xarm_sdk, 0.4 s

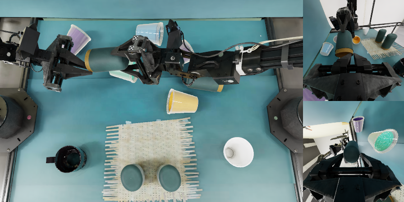R 135 88 153, 23 92 -31, -20 -27 -94, 64. L 120 180 127, -14 -97 -21, -99 15 -3, 6. Camera -129 4 677, 28 0 -96, 0 -100 0
right.set_servo_cartesian([134.7, 87.9, 153.4, -108.2, 6.9, -16.2])
right.set_gripper_position(847)
left.set_servo_cartesian([120.2, 180.4, 126.7, -171.2, -77.6, -107.1])
left.set_gripper_position(80)

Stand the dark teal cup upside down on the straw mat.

right.set_servo_cartesian([141.9, 86.0, 155.1, -108.2, 6.6, -16.5])
right.set_gripper_position(850)
left.set_servo_cartesian([119.9, 180.6, 126.6, -171.2, -77.6, -107.2])
left.set_gripper_position(44)
